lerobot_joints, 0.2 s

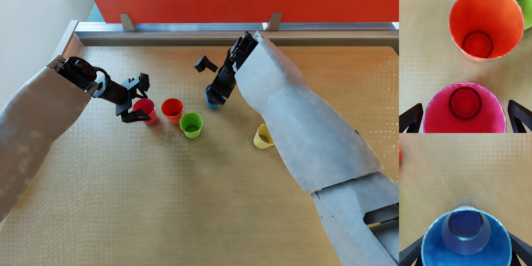R joints -41 4 21 42 49 -36 65, 747 27 76, 14 31 -94, 90 -43 -1, 75. L joints 33 34 -33 -62 -12 15 70, 678 269 80, 13 -49 -86, -97 -25 0, 88. Torso joints -220. Base. Camera 386 67 549, 39 2 -92, 3 -100 -1
{"right_j1.pos": -41.4, "right_j2.pos": 4.5, "right_j3.pos": 21.1, "right_j4.pos": 42.3, "right_j5.pos": 48.6, "right_j6.pos": -36.3, "right_j7.pos": 64.8, "right_grip.pos": 83, "left_j1.pos": 32.7, "left_j2.pos": 33.8, "left_j3.pos": -33.0, "left_j4.pos": -62.3, "left_j5.pos": -11.8, "left_j6.pos": 14.6, "left_j7.pos": 70.1, "left_grip.pos": 98, "t1.pos": -219.9, "forward.pos": 0.0, "left.pos": 0.0, "turn_left.pos": 0.0}

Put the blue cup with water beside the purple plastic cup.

{"right_j1.pos": -40.9, "right_j2.pos": 3.6, "right_j3.pos": 22.0, "right_j4.pos": 46.6, "right_j5.pos": 49.2, "right_j6.pos": -38.4, "right_j7.pos": 68.1, "right_grip.pos": 71, "left_j1.pos": 32.7, "left_j2.pos": 35.0, "left_j3.pos": -32.9, "left_j4.pos": -64.2, "left_j5.pos": -11.6, "left_j6.pos": 15.8, "left_j7.pos": 71.4, "left_grip.pos": 100, "t1.pos": -219.9, "forward.pos": 0.0, "left.pos": 0.0, "turn_left.pos": 0.0}
